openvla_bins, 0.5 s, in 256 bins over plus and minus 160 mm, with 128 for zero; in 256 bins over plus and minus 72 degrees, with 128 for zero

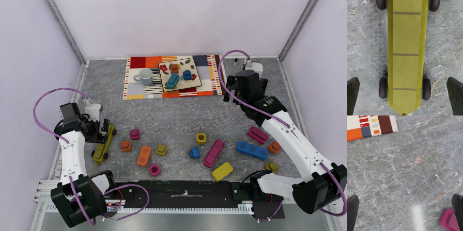R 265 -88 854, 16 -45 88, 99 12 -12, 86. L -331 93 938, 8 1 100, 99 14 -8, 79. Camera 951, -3 -49 -87

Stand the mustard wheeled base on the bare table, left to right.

128 128 128 128 128 128 255 129 129 129 128 128 128 231
